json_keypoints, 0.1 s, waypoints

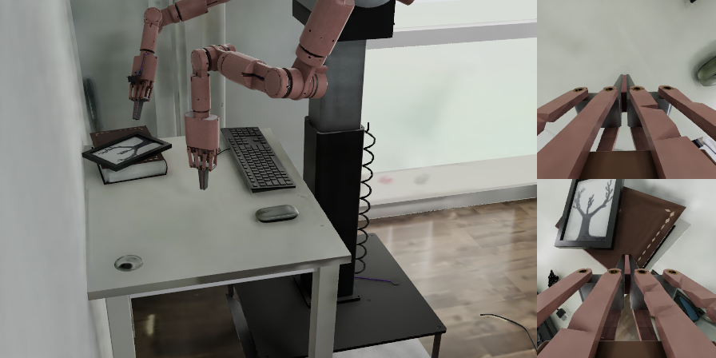R 533 -340 96, 27 53 -80, 66 -71 -25, 0. L 397 123 68, 1 0 -100, -81 59 -1, 0. Base. Head 0 52. Camera 612 1663 867, -22 -86 -45, -97 24 0
{"right": {"points": [501.0, -403.7, 192.3, 526.4, -332.8, 98.3, 539.7, -346.9, 93.4]}, "left": {"points": [395.7, 123.2, 188.2, 389.0, 128.7, 68.1, 405.1, 116.9, 68.3]}, "base": [0.0, 0.0, 0.000], "head": [0.000, 0.901]}

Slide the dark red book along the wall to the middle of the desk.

{"right": {"points": [507.0, -411.0, 193.4, 532.4, -340.2, 99.4, 545.7, -354.3, 94.5]}, "left": {"points": [395.8, 123.0, 188.2, 389.0, 128.4, 68.1, 405.2, 116.7, 68.3]}, "head": [0.000, 0.895]}
